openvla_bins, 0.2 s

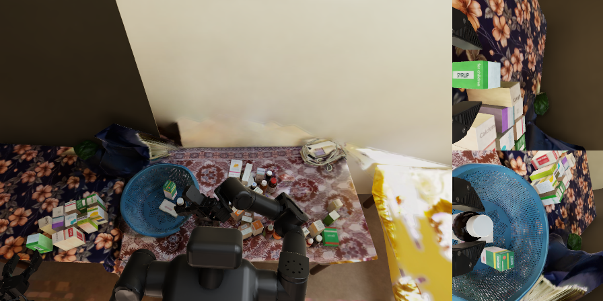R -197 231 1132, -69 10 72, 43 -74 52, 43. L -837 438 1106, -24 -53 82, 97 -20 15, 73. Camera 1305, 1 -57 -82

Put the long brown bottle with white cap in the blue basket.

105 134 131 127 123 116 0 128 128 128 128 128 128 173
